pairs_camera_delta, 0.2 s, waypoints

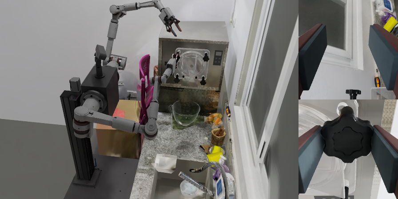R 189 -289 1932, 33 -53 78, 1 -82 -57, 40. L 183 -440 1837, 43 81 -39, -63 59 51, 38. Base. Head 24 24. Camera 1631, 0 -83 -56

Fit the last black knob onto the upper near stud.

R: position x=+1 y=-1 z=+2 grip=-40 | L: grip=+1 | base forward=+0 left=+0 turn_left=+0.0 | head pan=-0.1 tilt=+0.1
